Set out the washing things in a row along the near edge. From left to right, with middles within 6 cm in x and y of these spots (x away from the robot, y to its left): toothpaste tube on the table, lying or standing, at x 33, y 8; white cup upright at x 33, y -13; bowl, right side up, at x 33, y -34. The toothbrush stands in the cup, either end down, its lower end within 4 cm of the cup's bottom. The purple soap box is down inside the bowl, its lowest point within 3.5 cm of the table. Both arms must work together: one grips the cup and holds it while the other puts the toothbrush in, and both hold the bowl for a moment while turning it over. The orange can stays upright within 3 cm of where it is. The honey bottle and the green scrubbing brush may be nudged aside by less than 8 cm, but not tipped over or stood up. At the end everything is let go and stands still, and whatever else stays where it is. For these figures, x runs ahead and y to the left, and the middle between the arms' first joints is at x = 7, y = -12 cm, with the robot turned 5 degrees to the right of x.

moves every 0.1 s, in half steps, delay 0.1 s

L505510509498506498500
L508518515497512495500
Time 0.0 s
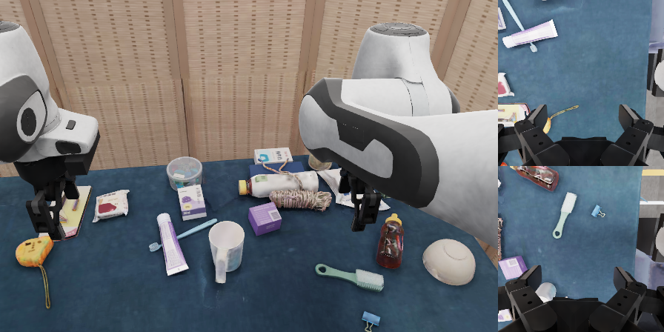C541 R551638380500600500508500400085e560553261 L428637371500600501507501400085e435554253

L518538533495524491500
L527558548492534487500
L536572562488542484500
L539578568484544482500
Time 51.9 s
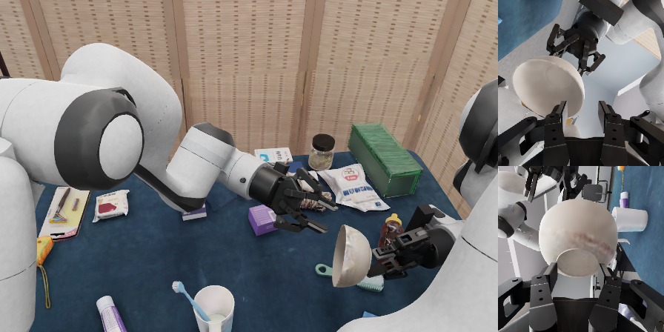C541 R565666371405494469494600500048e592570343 L545652387582504443535417544038e450570345

R498496500 L538504473502498502500
R498496500 L532506476
R498496500 L530508476
R500496498 L523508477
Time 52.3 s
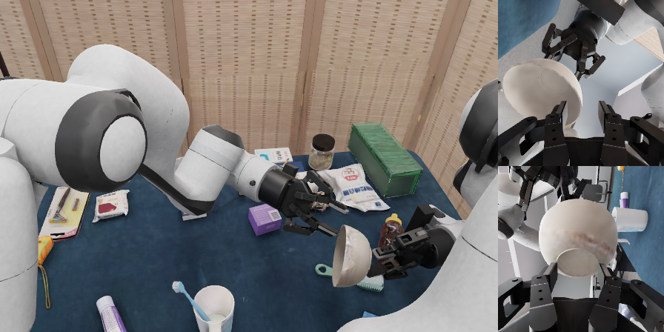C541 R565666371405494469494600500048e592570343 L550652385582504443534417543038e451570344

R500496498 L519508478
R500496498 L517508480
R500496498 L517508482
R498496498 L517508482
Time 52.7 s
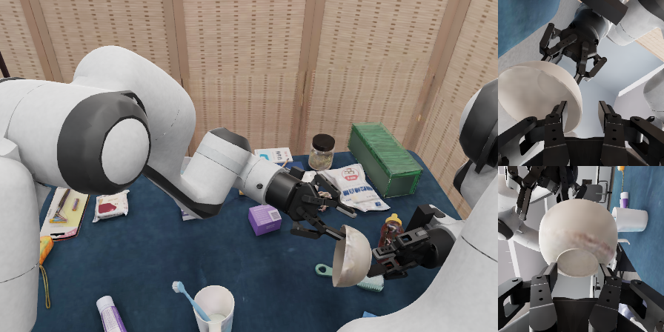C541 R566666371405494469494600500048e592570343 L554652383582505443535417543038e452570344

R498496500 L512508484
L512508484
L512508484
L510506485500498502462
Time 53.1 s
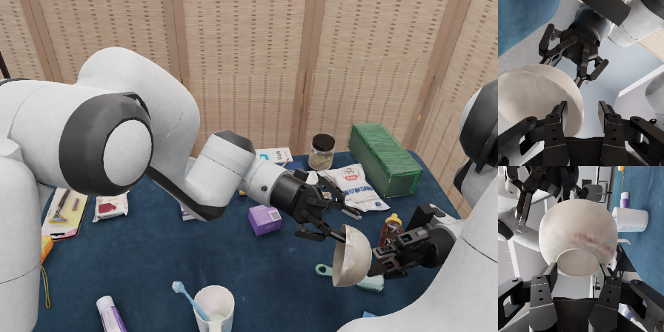C541 R565665371405495469494600500048e592569343 L556652382582505443535417543038e453570344

L506506487500500502462
L502504488500500502465
L499504490500500502474
L499504492500498502484
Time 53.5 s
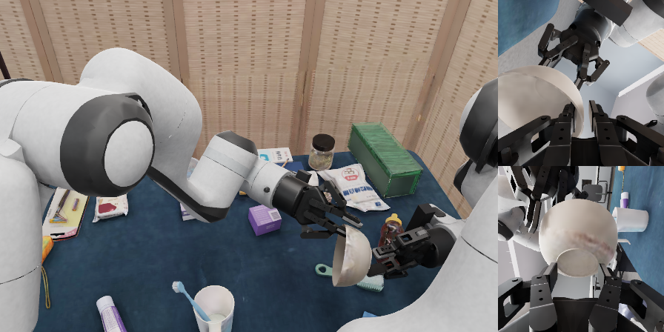C541 R565665371405494469494600501048e592569343 L557653381582505443535417543011e453570344

L499502492500500502493
R500504498 L499502492500500502494
R500504498 L499502492500500502494
R500504498 L499502492
L499502492
L499502492
L499502492
L499502492
L501502492
L501502494
L501500494
L501500494
L501500494
L501500494
L501500494
L501498494
L501498494
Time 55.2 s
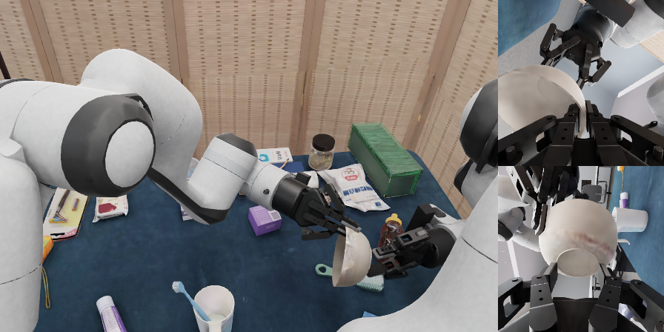C541 R565665371405495469495600501048e592569342 L557653381582504443535417544006e454570344

L501498496
L501498496
L501498496
R500498502500500502522 L501498496
R500498502500500502522 L501498496
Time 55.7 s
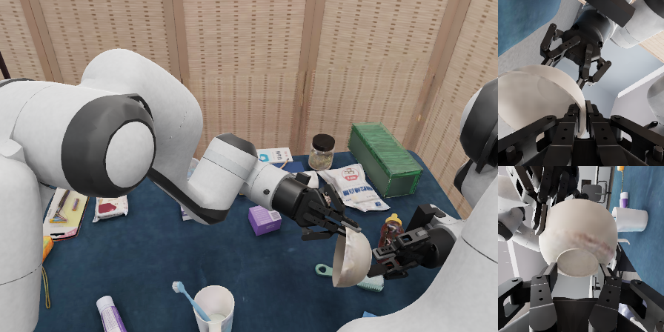C541 R565665371405495469495600501048e592569342 L557654381582505443535417544006e454570344

R512500500500500502522 L501498496
R527502498500500502515 L498496498
R555500498500500502507 L495500503503500505494
R585498496 L493506505505500509494
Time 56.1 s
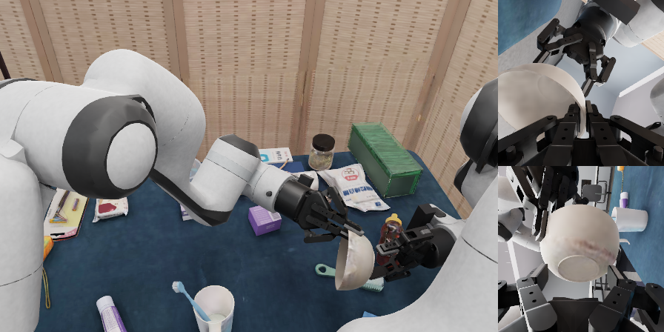C541 R566665371405495469495600501070e592569342 L558654379582505443536417544006e455570343

R604498497 L493510505504500513494
R597498500 L492522499508502527494
R582500504 L493536493510506540494
R554502504 L493542491511508550494
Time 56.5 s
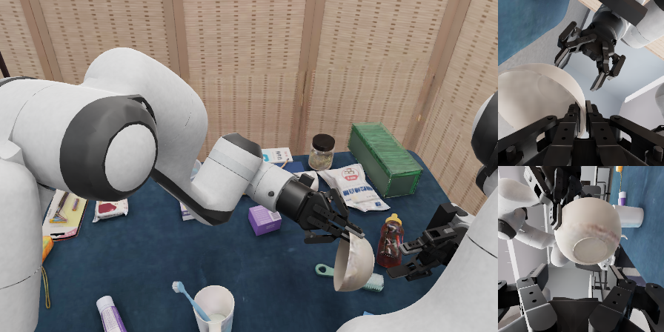C541 R576664371405496469495600501070e596571342 L559656379582511443539418541006e455569342

R532504503 L495542489512508556494
R518504501 L495544491512506558494
R514504498 L495544491514506559494
R512504498 L493546493514506557494
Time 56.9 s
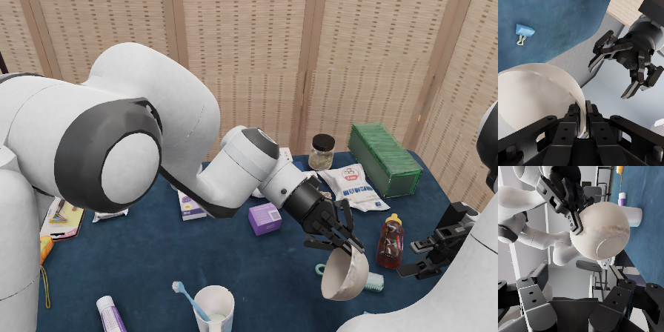C541 R581664372405495470494600501070e598573342 L559664376572538442563429532006e458565336

R508504497 L490548497512504556494
R507502497 L488550498512504556494
R505500497 L488550502512504558494
R505498497 L489550505514504559494
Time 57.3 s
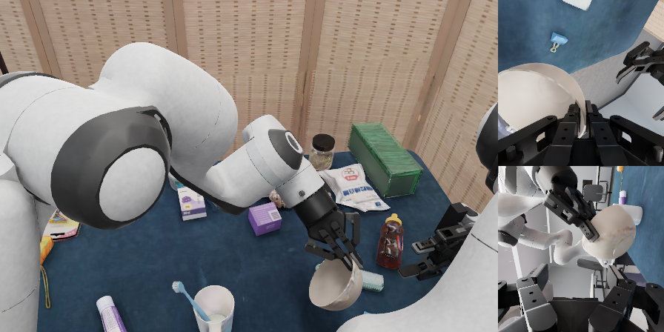C541 R582664372405494469494600500070e599574343 L559671373556560444581447525006e462563331

R505498497 L491548507514504559494
R505498497 L491548509514502557494
R505500497 L490552511514502557494
R504500499 L490558513516502557494
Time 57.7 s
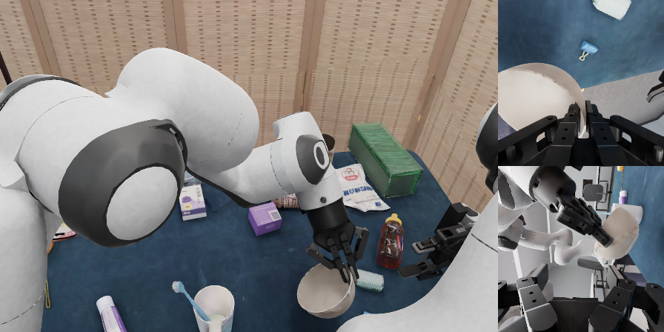C541 R582664372405494469494600500070e599574343 L557677370535578447594470518006e466564328

L490562515516502559494
L492570517516502559494
L492574517514502559494
L490580517512502556494
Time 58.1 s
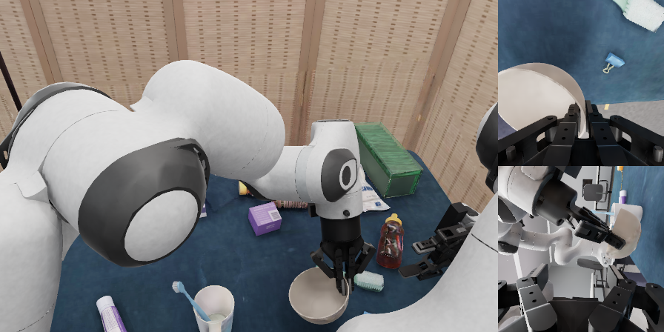C541 R582664372405494469494600500070e599574343 L555684368511588455599495513006e472566326

L489584519511502552494
L491566523507500539494
L492562525504498529494
L492556527503496523494
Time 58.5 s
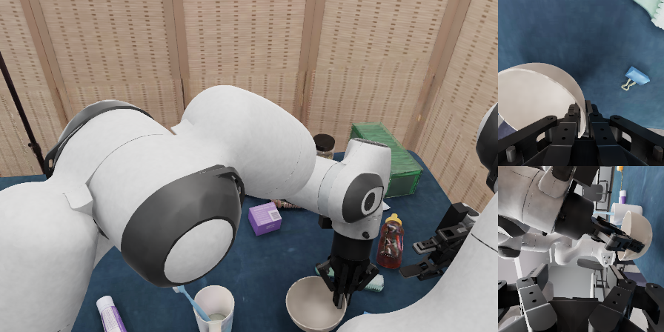C541 R582664372405494469494600500070e599574343 L554693366491591459598514511006e480572326

L492542529502496516494
L492540527502498514494
L494538525502498512494
L495538523503498510494
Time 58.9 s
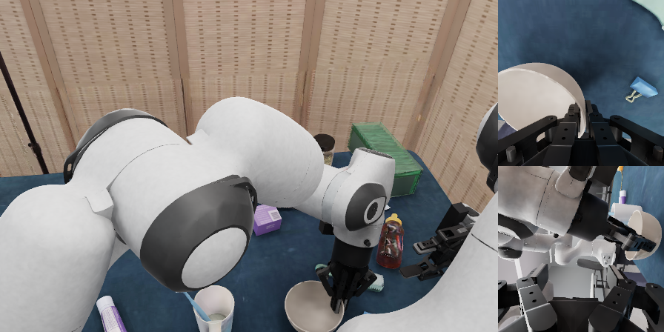C541 R583664372405494469494600500070e599574343 L553698367488591460598518511006e483575327

L497538522501496510494
L499538524501496508494
L499538524503496508494
L501534524503496507494
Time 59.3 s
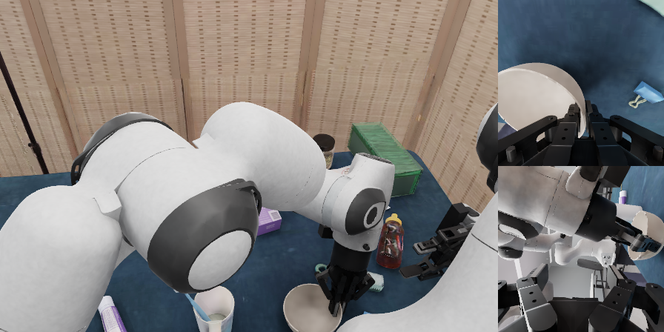C541 R583664372405494469494600500070e599575343 L553701366486590460597520511006e484577328

L501532524503496507494
L501530524503496507494
L501528524503496507494
L501524524503498507494
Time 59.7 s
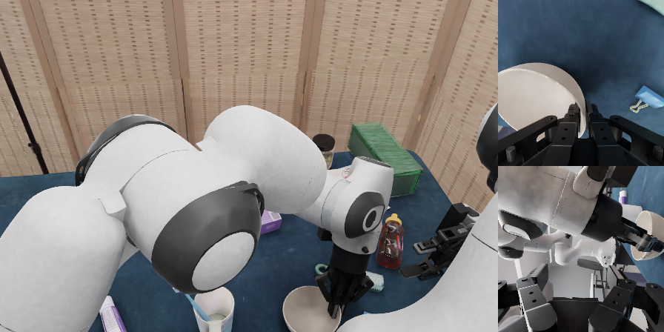C541 R583664372405494469494600500070e599575343 L552703366486590460597520511006e485578329

L501522524503498507494
L503520525503498507494
L501520524503498507494
L501520524503498507494
L499520524503496507494
L499520524503496507494
L499520524503496507494
L499520524503496507494
L499520524503496507494
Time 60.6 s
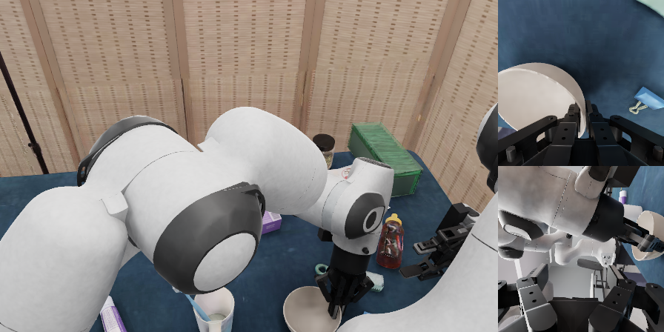C541 R583664372405494469494600500070e599575343 L553704367486591460597520511006e485578329

L499518520501498506494
L500512514
L501506508
L499506506
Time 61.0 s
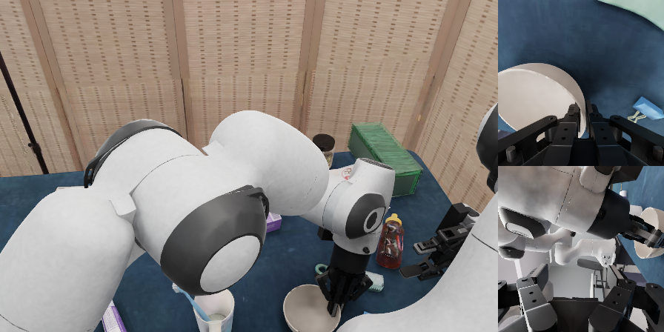C541 R583664372405494469494600500070e599575343 L553706369485591461597522513006e486580330

L497506504
L497506504
L497506504
L497506504
L495506503
L495506503
L495506503
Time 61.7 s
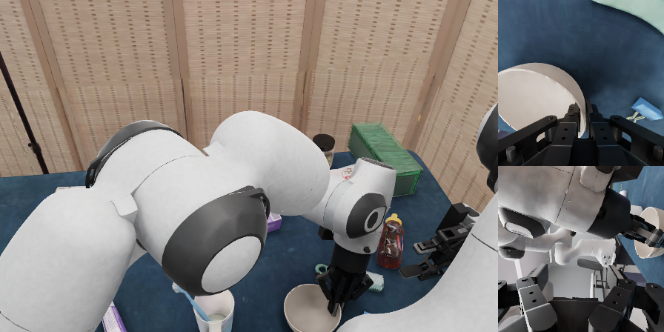C541 R583664372405494469494600500070e599575343 L553706369484591461597522513006e486580330

L495506503
L495506503
L495504503498500500526
L495504503500500500526
L499484506500500500524
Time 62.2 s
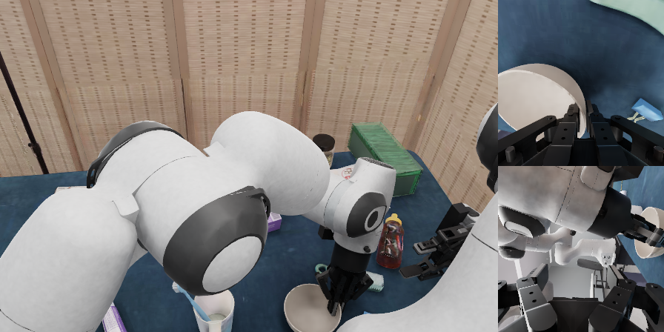C541 R583664372405494469494600500070e599575343 L553706370484591461597523513011e486581330

L505458507500502498516
L505418519501508496507
L501388533501512494500
L485390548501526490500
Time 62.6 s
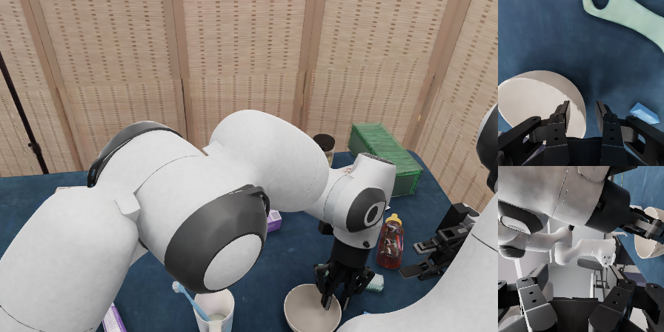C541 R583664372405494469494600500070e599575343 L553703373483591462597523512031e486581331

L469404562502536486500
L456436566504546484500
L450462568504550484500
L448480565504554484500
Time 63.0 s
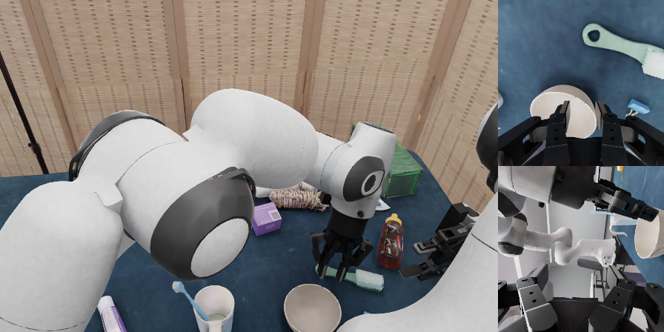C541 R583664372405494469494600500070e599575343 L550692384482593468598517497031e482578332

L452488566505554482500
L456492568507556481500
L456494568507556481500
L454496566507556481500
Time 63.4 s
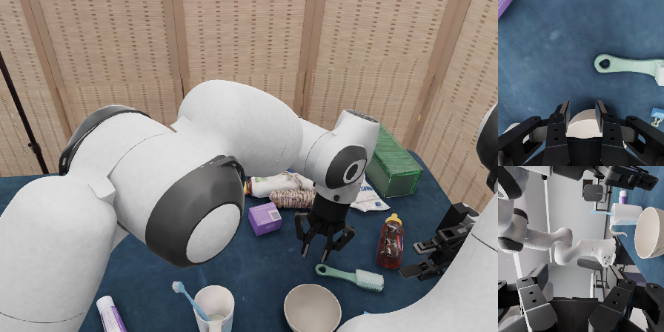C541 R583664372405494469494600500070e599575343 L543692395481595474596512475031e479577334

L453500564507556481500
L453500564507556481540
L451500562507556481540
L451500560507556481540
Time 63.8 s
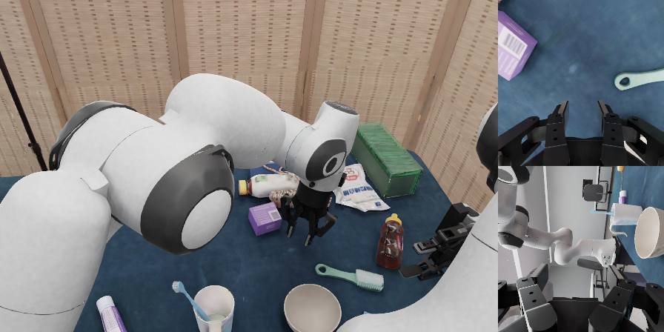C541 R583664372405494469494600500070e599575343 L535694410483597484585506448039e476577338

L453500560507556479540
L453500558507556479533
L453500558507556479524
L456500554509554481515
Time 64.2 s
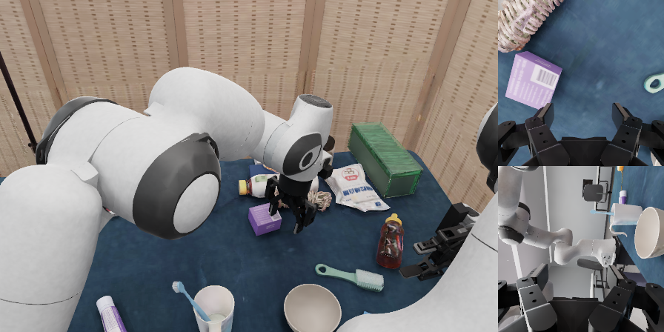C541 R583664372405494469494600500070e599575343 L527695423489599492569502428074e471577341

L461500549508552483506
L476498527506538487500
L483498520504532488500
L488500514504530488500
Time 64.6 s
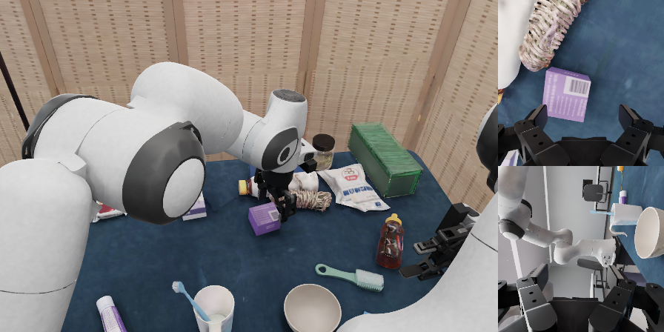C541 R583664372405494469494600500070e599575343 L520696432494600497552501415085e467578345

L495498507503524490500
L493500509503522490500
L493500507503520492500
L495500507503518492500
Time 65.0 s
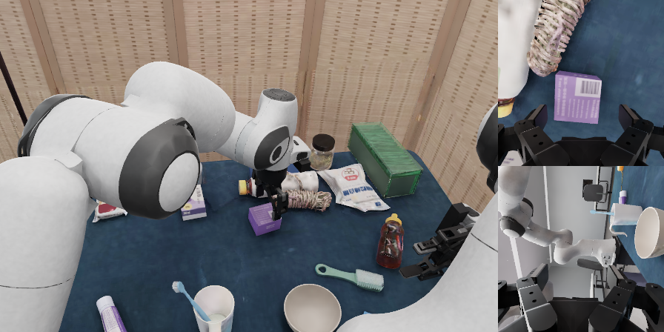C541 R583664372405494469494600500070e599575343 L518698436497600499543500410085e465579347

L497502504503516492500
L500504500503512494500
L502506498503512494500
L505508495503510496500
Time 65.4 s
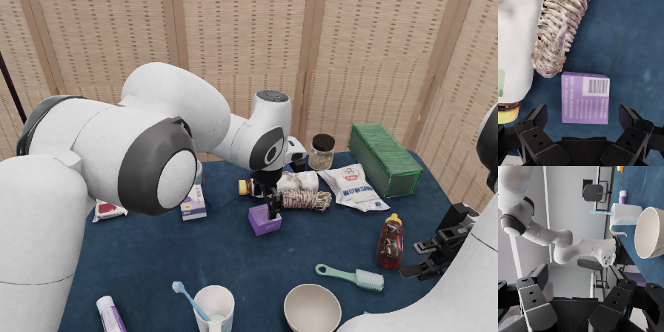C541 R583664372405494469494600500070e599575343 L516699438499600500538500408085e464580348

L507510493503508496500
L507504491501506496500
L507498493501504496500
L507492493501504496500
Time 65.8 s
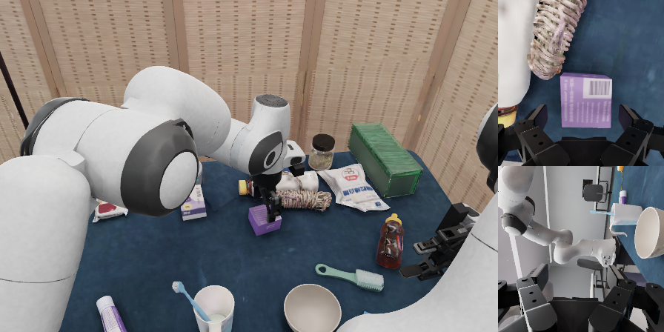C541 R583664372405494469494600500070e599575343 L516702438499600500537500407085e464581349

L509488495503504494500
L509488495503504494500
L509488495503504496500
L507488493501504496500
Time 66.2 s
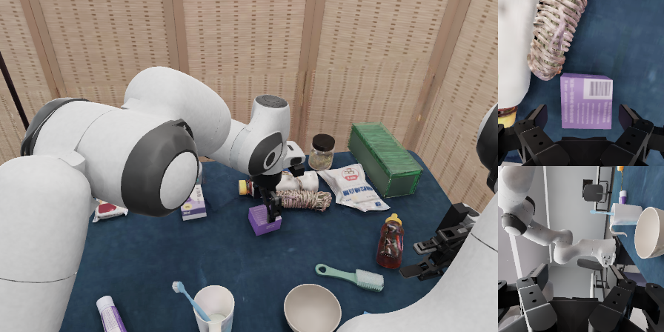C541 R583664372405494469494600500070e599575343 L516702438499600500537500407085e464581349

L507488493501504496500
L507488493501504496500
L507488493501504496500
L507488493501504496500
L505488493
L503490492
L499490492
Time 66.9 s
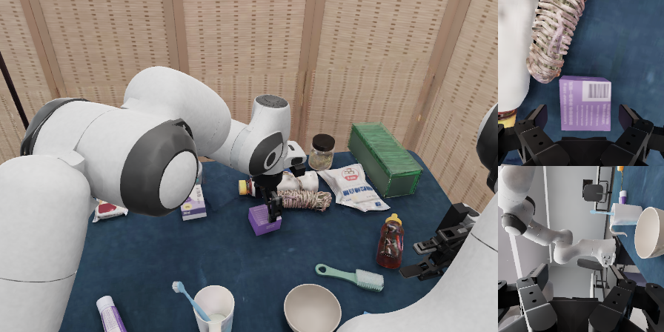C541 R583664372405494469494600500070e599575343 L517702438500600500536500407085e464581349

L499490492
L497490492
L497490492
L497490492
L497490492
L499490492
L497492492
L497494490
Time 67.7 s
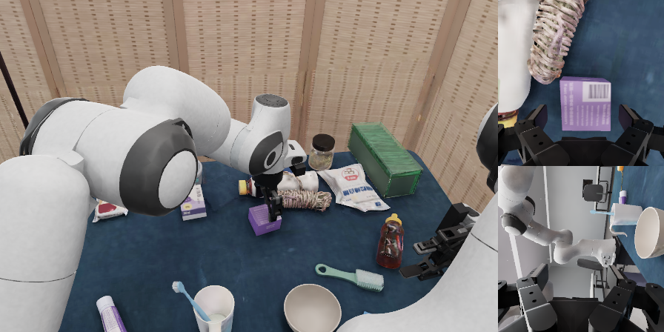C541 R583664372405494469494600500070e599575343 L517702438500600501535501406085e464581349

L497496490
L497498490
L497498492
L497498492
L497498492
L497498492
L497498492
L497498492
L499498494
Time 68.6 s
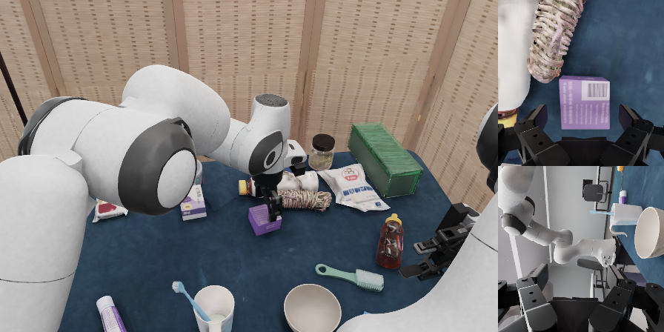C541 R583664372405494469494600500070e599575343 L517701438500600501535501406085e463580349

L501498496
hold
hold
hold
L502506500
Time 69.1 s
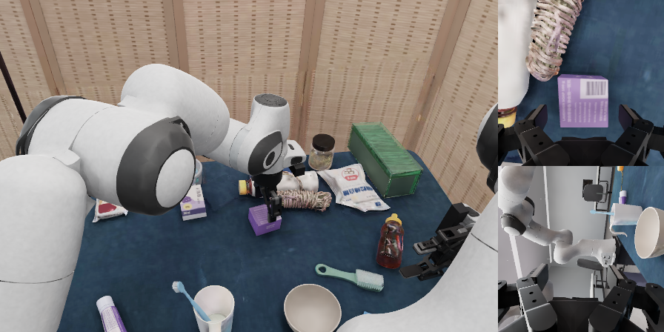C541 R583664372405494469494600500070e599575343 L517701437500600500535500406085e463580348

L502512500
L504526503
L503538507
L505546509
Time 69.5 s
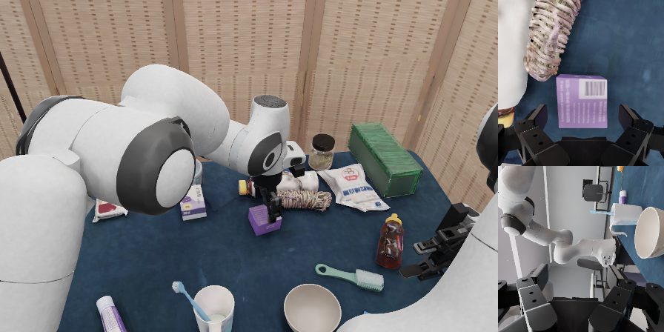C541 R583664372405494469494600500070e599575343 L517702437501600500535500406085e463580348

L507552511
L507548511
L506544513
L506532515
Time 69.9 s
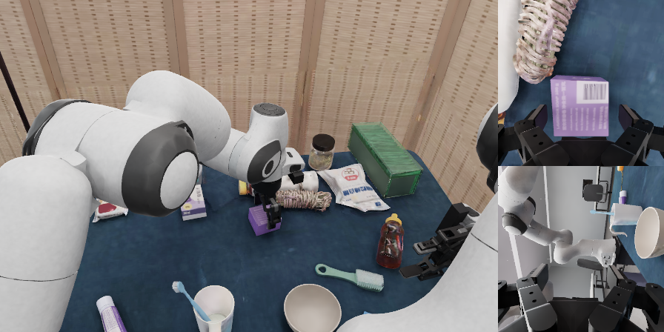C541 R583664372405494469494600500070e599575343 L517707436501600500535500406085e464582350

L508522515
L508516517
L508514517
L508512517502500500460
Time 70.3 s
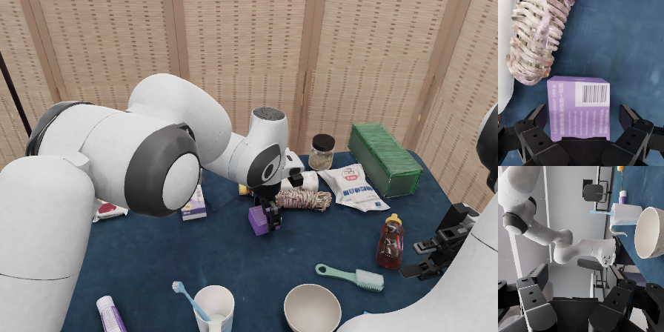C541 R583664372405494469494600500070e599575343 L517709436501600500535500406085e464583350

L508512517502500500460
L506514517502500500460
L506514515500500500460
L506514513500500502460
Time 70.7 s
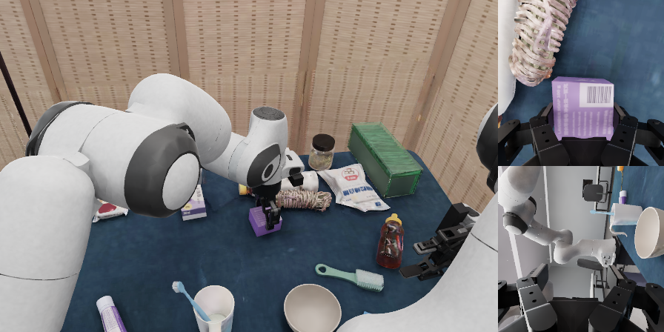C541 R583664372405494469494600500070e599575343 L517708437501600501535500406060e464583350

L507518511500500502460
L507496511500500502460
L507476509500500502460
L512446490
